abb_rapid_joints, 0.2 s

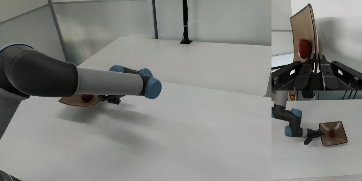R joints -190 -40 71 -84 -37 -43, 701 209 73, -21 85 -48, 12 -46 -88, 9. Camera 54 -594 722, 63 56 -53, 59 -80 -15
MoveAbsJ [-190.3,-40.2,71.1,-84.0,-36.7,-43.2], vmax, fine, tool0;
g_MoveTo 9.0;

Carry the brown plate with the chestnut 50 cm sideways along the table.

MoveAbsJ [-180.3,-36.2,64.5,-81.6,-36.5,-42.8], vmax, fine, tool0;
g_MoveTo 0.2;
